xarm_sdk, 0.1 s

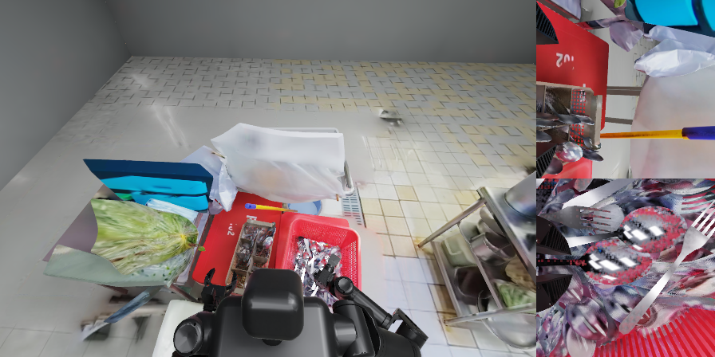R 252 -257 63, 7 -6 -100, -60 -80 0, 20. L 268 229 278, 96 -14 -24, -14 -99 1, 94. Camera -42 -4 1337, 63 3 -77, 1 -100 -2
right.set_servo_cartesian([252.1, -257.2, 63.2, 179.9, -5.2, -37.0])
right.set_gripper_position(181)
left.set_servo_cartesian([267.6, 229.4, 278.4, 177.1, -75.9, -5.2])
left.set_gripper_position(850)

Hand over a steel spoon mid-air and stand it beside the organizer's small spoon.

right.set_servo_cartesian([251.1, -256.3, 58.3, 179.9, -5.2, -37.0])
right.set_gripper_position(176)
